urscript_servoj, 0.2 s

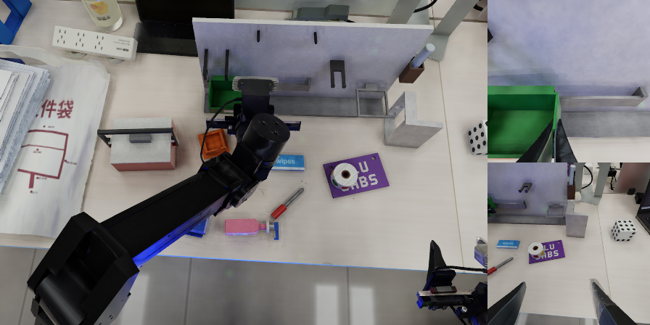R joints -1 25 34 -36 -6 -4, 233 -294 207, 86 7 -50, 8 -100 0, 67. L joints -42 127 86 12 -36 -20, 511 5 94, 91 0 -42, 1 -100 2, 2. Camera 162 13 759, 31 1 -95, 5 -100 1
servoj([-0.0125, 0.4428, 0.5962, -0.6347, -0.0988, -0.0665]) # right
rq_move(61) # right
servoj([-0.7243, 2.2101, 1.5064, 0.2117, -0.6364, -0.3455]) # left
rq_move(248) # left

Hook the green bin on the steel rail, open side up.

servoj([-0.0171, 0.4432, 0.5943, -0.6290, -0.1001, -0.0693]) # right
rq_move(58) # right
servoj([-0.7229, 2.2150, 1.5081, 0.2057, -0.6405, -0.3350]) # left
rq_move(255) # left
